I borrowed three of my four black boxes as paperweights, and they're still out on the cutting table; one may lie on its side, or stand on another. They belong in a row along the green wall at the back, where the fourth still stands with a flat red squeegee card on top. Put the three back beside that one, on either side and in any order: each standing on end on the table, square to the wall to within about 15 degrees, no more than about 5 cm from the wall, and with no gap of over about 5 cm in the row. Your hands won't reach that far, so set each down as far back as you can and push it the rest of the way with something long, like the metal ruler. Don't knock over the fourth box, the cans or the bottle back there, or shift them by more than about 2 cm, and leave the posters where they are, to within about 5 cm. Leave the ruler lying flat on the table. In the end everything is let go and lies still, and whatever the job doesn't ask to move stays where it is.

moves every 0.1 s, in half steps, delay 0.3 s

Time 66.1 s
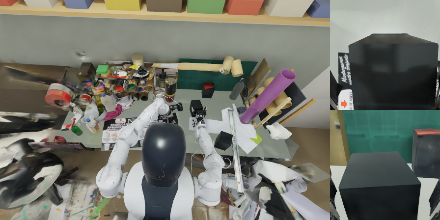C557 R583780451499475597600500501119e586760319 L527783420549586510519500402119e446726354

hold
hold
hold
hold
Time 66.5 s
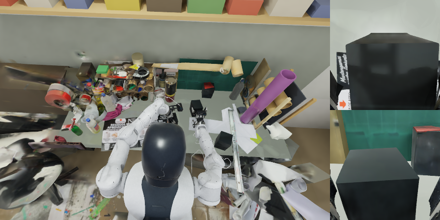C557 R583781451499476597600500501119e586760318 L527784420549587509519500402119e446726353

R500488478 L494476499
R500476454 L488450497
R487472445492498501500 L476438496502496498500
R471474446484496501500 L465442493502492496500
R450472458476492500500 L453466486502488496500
R439480469470492501500 L444484479502484496500
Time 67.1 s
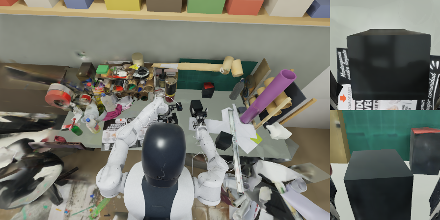C557 R583779445500478598600499500119e592761312 L525779419548587509520499402119e442726354

R432478476468492499500 L440492475502482496500
R430482478466492499500 L440490475502484496500
R432474482468494499500e511484509 L442490475502484496500
R432472484470494499500e504484520 L442490477501482494500
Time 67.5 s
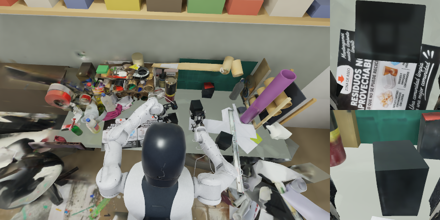C557 R574776438496499600600500504119e603758303 L514773416549586515530500405119e427728353

R433472486470494499500 L440490475502484496500
R431472486468492497500 L440490475502484496500e427498470
R433472486468492497500 L440490477502482496500e429494468
R431470488470492497500 L438492477504482498500
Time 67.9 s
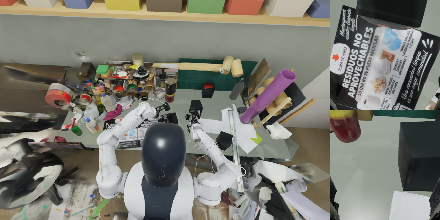C557 R560775433493526596600500507119e605754305 L502772411549584522542500409119e412732347

R431470488470494497500 L440492475504484496500
R431470488469494495500 L440490475502484496500
R431470488469492495500 L440490475502482498500
R435472489469494495500e449472565 L440490477504482498500
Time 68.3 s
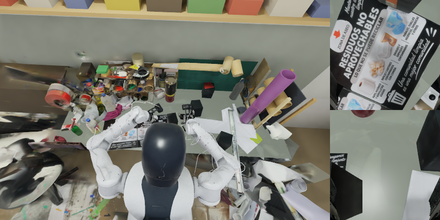C557 R547773428490552585599500512119e603749315 L489770407547583530554500416119e398732340

R435474489467494495500e443468565 L440490477504482496500
R433476490468494497500 L440492477502482496500
R462478497484498497500 L465494485502490498500
R468482499488498497500 L469494489502492500500
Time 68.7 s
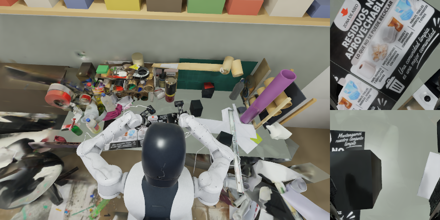C557 R534770424489573568599500516119e596742327 L476769402544581538565500424119e387731331

R465490493482496496500 L465492487502490498500
R459484495484496495500e471448537 L463492487502490498500
R478486500490498497500e488452523 L477494490502494500500
R497488506 L483496493502494500500
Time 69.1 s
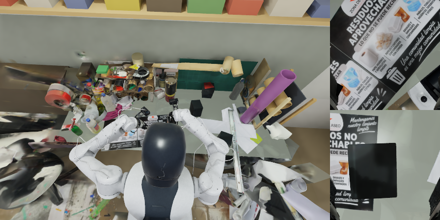C557 R525768421490583554598500518119e588736336 L468768399542580542571500429119e380728324

R501492506 L483494493502494498500
R498496502 L481496494
R498496502e508476503 L486496495500496500500
R498496502e510470503 L488496495500496500500
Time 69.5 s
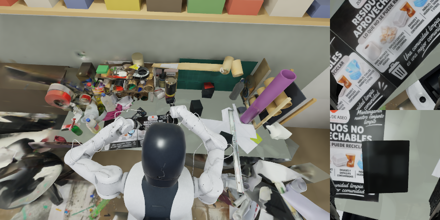C557 R521767420490587548598500520119e585729340 L463767397540580545574500433119e376726320

R506494505 L490494495502496498500
L488496497
L490496497500496500500
L492496499
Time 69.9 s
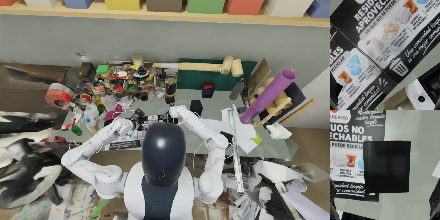C557 R521766421490587549598500520119e585727340 L460767396540579546576500435119e374725317

Re508478501 L498496498
Re508480501
R506498503
hold
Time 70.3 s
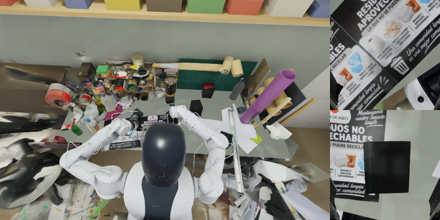C557 R521767420490587548598500520119e586726341 L458767396539579547578500437119e373724315

hold
hold
hold
hold
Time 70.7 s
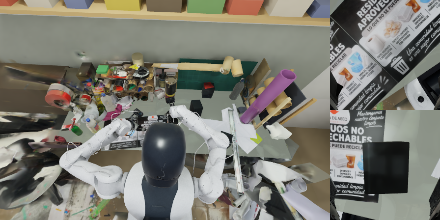C557 R521766421490587549598500520119e586724341 L458766395539579547578500437119e373723315

hold
hold
R498520504
R497538510
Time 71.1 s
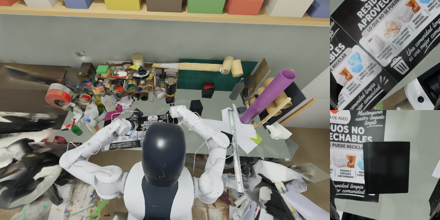C557 R521766421490587549598500520119e586724341 L458766395539579547578500437119e373723315

R494552504
R494552502
R496548500
R498544496
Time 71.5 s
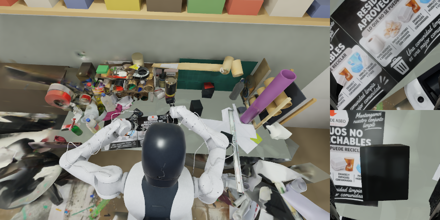C557 R521770423490586549598500519119e586726341 L458766395539579547578500437119e373723315

R496542496
R496542496
R496528496500498500460
R496512496500498500460
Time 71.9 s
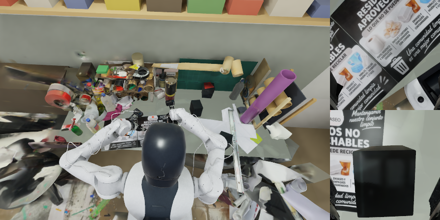C557 R521779423490587549598500519119e585730340 L458766395539579547578500437119e373723315

R498502496500498500460
R498502496500498500460
R498502498500498500460
R498502498498500500460
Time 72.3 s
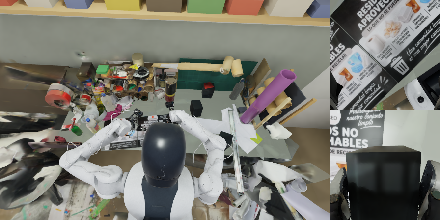C557 R521783423490586549598500520087e584732339 L458766395539579547578500437119e373723315

R498502498498500500460
R498486498
R498470498
R498456502
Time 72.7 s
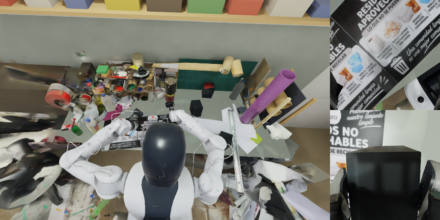C557 R521783423490586549598500520087e585732339 L458766395539579547578500437119e373723315

R499446508
R499460508
R501478508
R501488506
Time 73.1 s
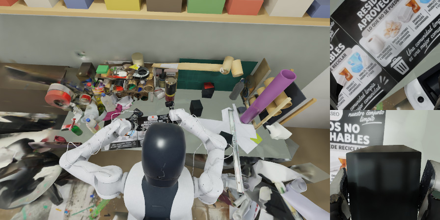C557 R521779422490588547598500521087e585730340 L458766395539579547578500437119e373723315

R501488506
R501488506
R501488506
R500490504
R500494504
hold
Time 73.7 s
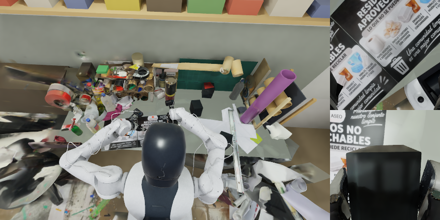C557 R521776422490587548598500521087e585729340 L458766395539579547578500437119e373723315

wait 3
R518500521502506500490
R535500539502510500490
R546500550500512500490
R545500552500514500490
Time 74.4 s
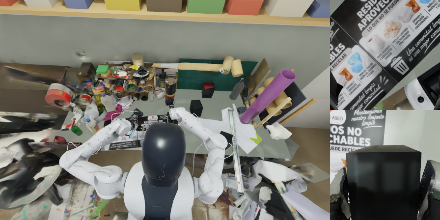C557 R521776423490587549598500520087e585728340 L458766395539579547578500437119e373723315

R545500552500514500490
R544502550500512500490
R546502550500514500490
R544502550500514500490
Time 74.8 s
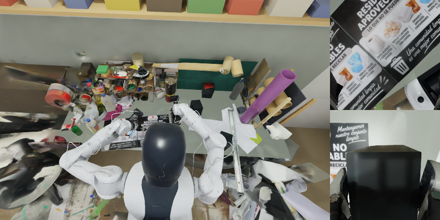C557 R530776433495587550599500511087e583727342 L458766395539579547578500437119e373723315

R542500551500512500490
R542500549500512500490
R527500530500510500490
R520506522500508500490
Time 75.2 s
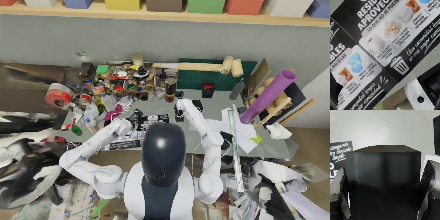C557 R540776444499587550600499502087e578725344 L458766395539579547578500437119e373723315

R518512525500506500490
R522512522498506500490
R513508515
R505510508
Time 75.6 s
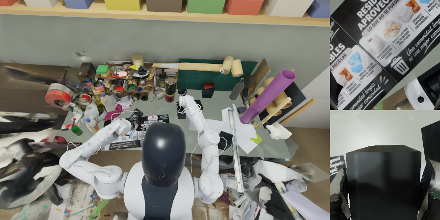C557 R546777451503587550600500496087e572723346 L458766395539579547578500437119e373723315

R500516504
R500520502
R498522500500502500490
R498520500
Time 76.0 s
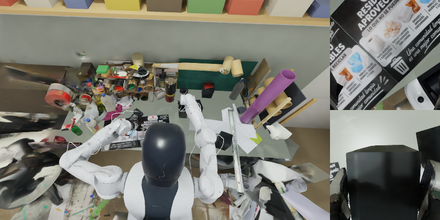C557 R549779454504587550600500493087e567722347 L458766395539579547578500437119e373723315

R498520498
R500518498
R500512498498500500534
R498508498498500500534
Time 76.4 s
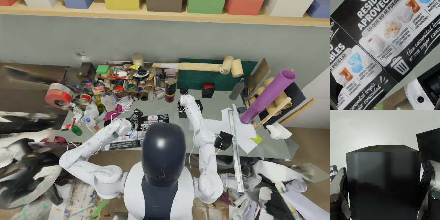C557 R549782455504586550600500492087e565723347 L458766395539579547578500437119e373723315

R498508496498500500528
R498508496498500500509
R500508496
R500508496
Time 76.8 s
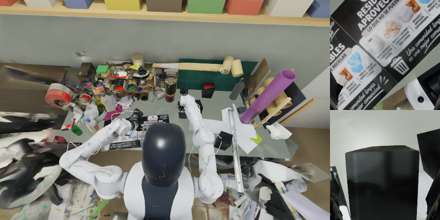C557 R549783455504586550600500492115e564723347 L458766395539579547578500437119e373723315

R500506496
R500506496
R500506496
R502504498
hold
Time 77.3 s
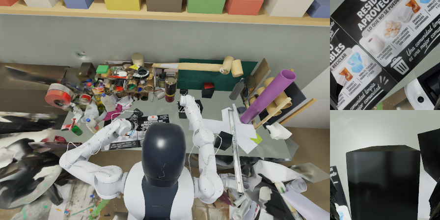C557 R549783455504587550600500492119e564723347 L458766395539579547578500437119e373723315

hold
hold
hold
R499474494
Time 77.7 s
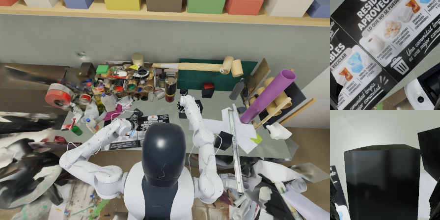C557 R549784454504587550600500492119e565723347 L458766395539579547578500437119e373723315

R499446486
R516440479
R530448469504502500500
R545474460502504498500
R548492454502504498500
R552502449500506500500
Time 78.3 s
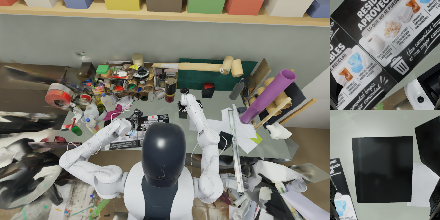C557 R551775450504587549600501492119e574722345 L458766395539579547578500437119e373723315

R554500449500506500500
R552498449
R552498449500504500500
R552498449500506500500
